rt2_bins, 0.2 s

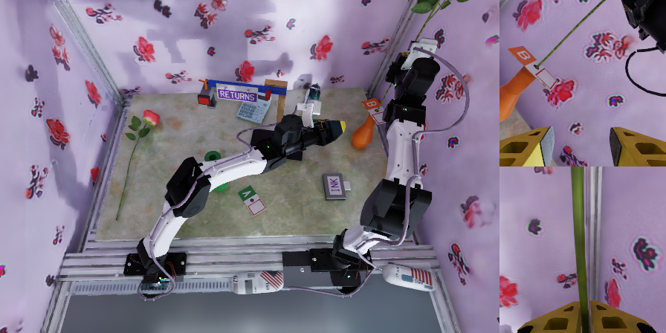R 467 -475 425, 95 -32 0, -32 -95 2, 4. L 334 -285 291, 39 -92 1, -62 -25 74, 39. Camera -188 -22 942, 51 1 -86, -2 -100 -2

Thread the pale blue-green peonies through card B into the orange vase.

0 128 128 125 128 128 128 255 128 128 128 128 128 128 144
